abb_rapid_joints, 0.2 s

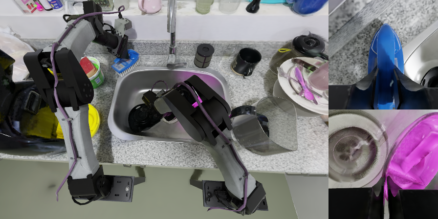R joints 42 142 81 -21 38 10, 355 -40 36, 48 -38 -79, 35 -74 57, 3. L joints 6 143 132 -48 30 37, 581 232 233, 50 -44 -75, -64 -77 2, 20. Camera 55 3 715, 43 4 -90, 5 -100 -2
T_ROB_R: MoveAbsJ [42.3,142.5,80.6,-21.0,37.7,9.8], vmax, fine, tool0;
T_ROB_R: g_MoveTo 3.3;
T_ROB_L: MoveAbsJ [6.4,142.9,131.7,-47.8,29.5,37.3], vmax, fine, tool0;
T_ROB_L: g_MoveTo 19.8;

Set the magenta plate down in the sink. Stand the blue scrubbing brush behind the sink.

T_ROB_R: MoveAbsJ [43.3,146.0,82.9,-19.8,41.6,11.6], vmax, fine, tool0;
T_ROB_R: g_MoveTo 0.0;
T_ROB_L: MoveAbsJ [6.4,144.1,131.7,-44.2,32.4,37.9], vmax, fine, tool0;
T_ROB_L: g_MoveTo 0.0;
